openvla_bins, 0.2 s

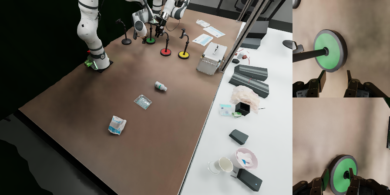R -2 -633 1298, 16 -18 97, 22 -95 -21, 43. L 119 -690 1348, -39 82 41, 53 -17 83, 43. Camera 765, 1 -57 -82

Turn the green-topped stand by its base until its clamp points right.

125 122 141 128 128 128 123 123 133 134 128 128 128 123
